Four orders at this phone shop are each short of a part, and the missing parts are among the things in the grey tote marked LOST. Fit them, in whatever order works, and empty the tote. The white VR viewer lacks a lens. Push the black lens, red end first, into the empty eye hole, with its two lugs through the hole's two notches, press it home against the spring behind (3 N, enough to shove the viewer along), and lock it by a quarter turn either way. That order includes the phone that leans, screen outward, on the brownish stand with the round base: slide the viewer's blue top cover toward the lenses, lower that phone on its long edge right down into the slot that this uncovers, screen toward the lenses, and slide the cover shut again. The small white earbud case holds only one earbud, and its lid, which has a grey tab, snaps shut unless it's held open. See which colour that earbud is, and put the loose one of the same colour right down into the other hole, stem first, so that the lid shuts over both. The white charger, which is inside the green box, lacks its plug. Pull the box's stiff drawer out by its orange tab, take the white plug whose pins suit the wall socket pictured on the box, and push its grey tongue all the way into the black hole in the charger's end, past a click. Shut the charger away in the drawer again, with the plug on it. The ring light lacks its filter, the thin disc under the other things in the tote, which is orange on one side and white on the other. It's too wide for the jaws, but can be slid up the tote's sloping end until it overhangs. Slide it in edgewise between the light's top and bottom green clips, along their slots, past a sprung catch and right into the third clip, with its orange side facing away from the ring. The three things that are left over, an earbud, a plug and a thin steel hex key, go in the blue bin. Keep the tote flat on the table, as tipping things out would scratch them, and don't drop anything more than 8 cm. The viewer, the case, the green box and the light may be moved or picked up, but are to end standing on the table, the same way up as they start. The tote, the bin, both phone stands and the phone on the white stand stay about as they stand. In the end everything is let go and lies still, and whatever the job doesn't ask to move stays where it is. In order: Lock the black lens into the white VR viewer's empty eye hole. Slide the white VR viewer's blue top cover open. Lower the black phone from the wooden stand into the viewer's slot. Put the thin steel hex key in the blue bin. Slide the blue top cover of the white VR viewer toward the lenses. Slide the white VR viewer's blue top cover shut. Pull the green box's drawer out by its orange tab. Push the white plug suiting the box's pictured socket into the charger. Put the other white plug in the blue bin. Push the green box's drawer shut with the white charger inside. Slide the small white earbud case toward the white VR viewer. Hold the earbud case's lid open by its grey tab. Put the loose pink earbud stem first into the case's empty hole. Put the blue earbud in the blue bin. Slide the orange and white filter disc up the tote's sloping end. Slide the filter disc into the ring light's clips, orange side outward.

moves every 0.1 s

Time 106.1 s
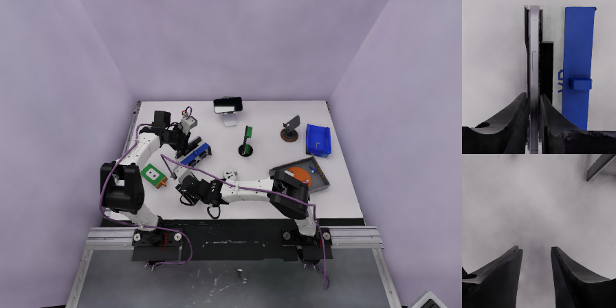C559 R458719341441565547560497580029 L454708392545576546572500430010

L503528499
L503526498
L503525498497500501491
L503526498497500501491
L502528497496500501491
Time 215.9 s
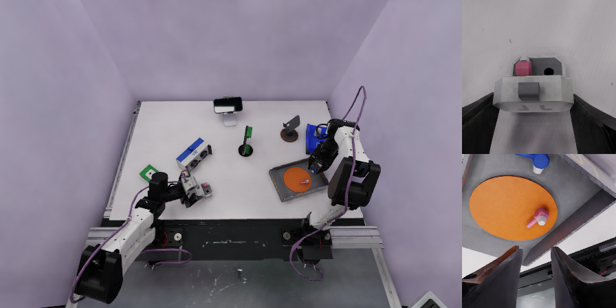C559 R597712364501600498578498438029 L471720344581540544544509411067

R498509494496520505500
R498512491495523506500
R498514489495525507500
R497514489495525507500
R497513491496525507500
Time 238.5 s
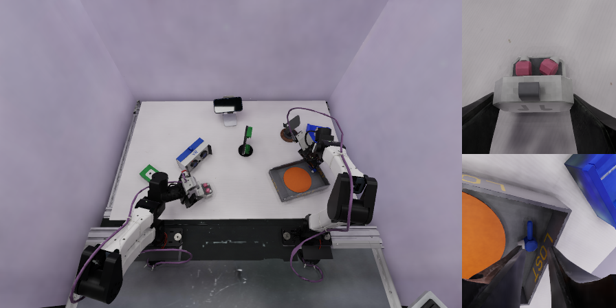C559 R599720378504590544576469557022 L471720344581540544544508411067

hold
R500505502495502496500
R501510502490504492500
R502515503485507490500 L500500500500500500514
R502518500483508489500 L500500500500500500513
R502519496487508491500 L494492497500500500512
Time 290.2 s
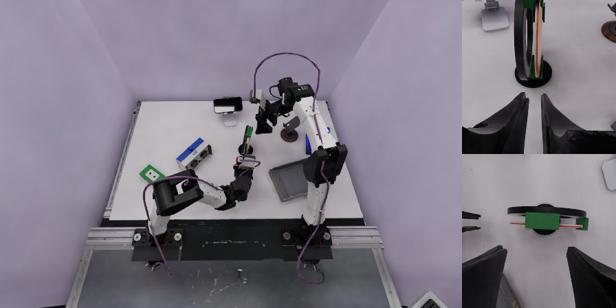C559 R530680399427567512516500599062 L521705374515505599599501485012

R504502503
R504503503
R503503504
R503503505
R503503505
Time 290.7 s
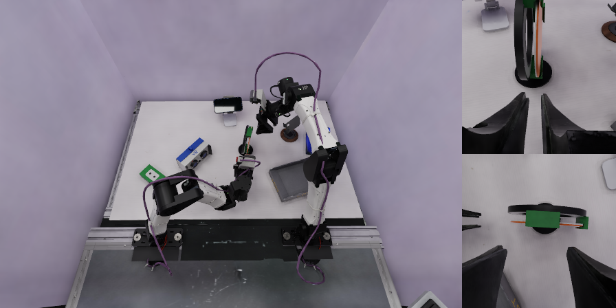C559 R531679399427567512516500599062 L521705374515505599599501485012

R502503504
R501503502
hold
hold
hold
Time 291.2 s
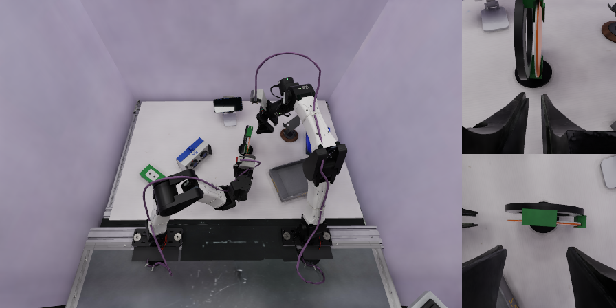C559 R531680400427567512516500599062 L521705374515505599599501485012

hold
hold
hold
hold
hold
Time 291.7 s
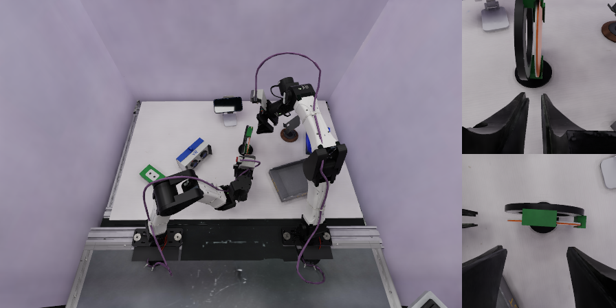C559 R531680400427567512516500599062 L521705374515505599599501485012

hold
hold
hold
hold
hold
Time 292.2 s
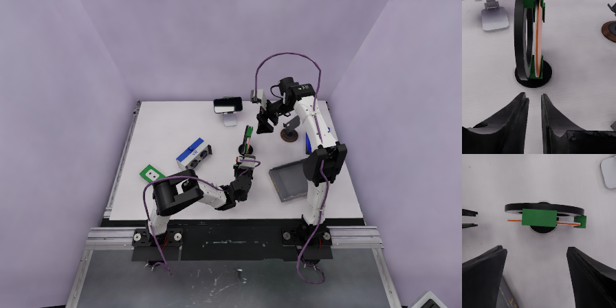C559 R531680400427567512516500599062 L521705374515505599599501485012

done
